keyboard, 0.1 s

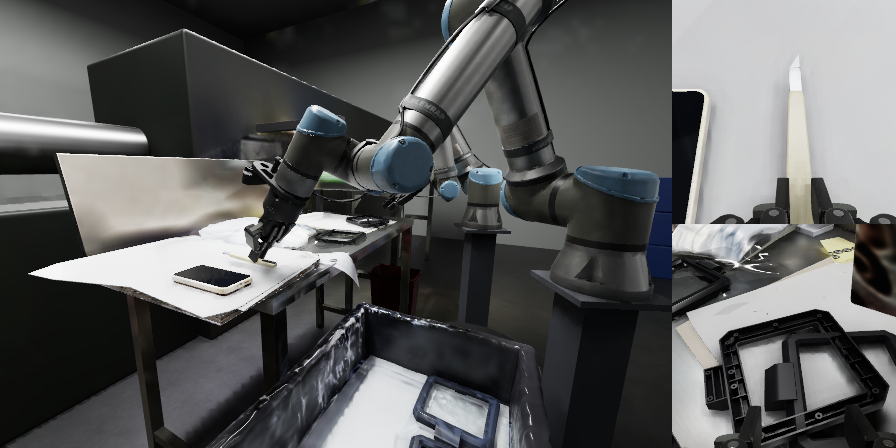R 225 159 1257, -79 56 -26, -31 0 95, 55. L -168 177 595, -49 83 26, 47 0 88, 17. Camera 238, 0 18 98, 100 0 0

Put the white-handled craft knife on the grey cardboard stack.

R> f4 w27 e5 j1 L> f2 x17
